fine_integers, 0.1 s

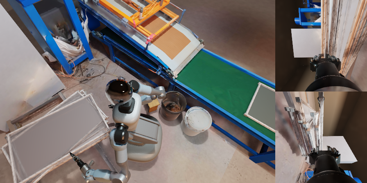R 268 -185 471, 95 32 -1, 1 -1 100, 43. L 491 356 466, 89 -46 -2, -1 2 -100, 27. Camera -175 440 1947, 10 -51 -85, -98 -18 0
26766,-18488,47083,10582,14420,14501,4337,49111,35576,46644,-9421,15765,-15318,2662

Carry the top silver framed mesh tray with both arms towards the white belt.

26749,-18489,47077,10589,14418,14509,4361,45554,34586,46681,-9770,15379,-15084,0
